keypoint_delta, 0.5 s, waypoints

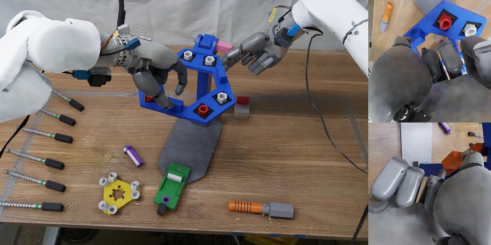R 108 586 635, -82 42 -39, -22 -86 -46, 43, tips -34 -140 236, -30 -194 238, -7 -141 131, 15 -145 126, 32 -144 124. L -18 507 457, 22 97 -11, 35 3 94, 27, tips -48 143 237, -47 177 237, -18 134 146, 1 139 144, 16 150 121. Camera 853, 0 79 61, 100 -1 0

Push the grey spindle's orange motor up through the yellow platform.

R544523426554553502543548459t497506501i497492501l500500500 L411467487517493535532496499t498494501i498507502
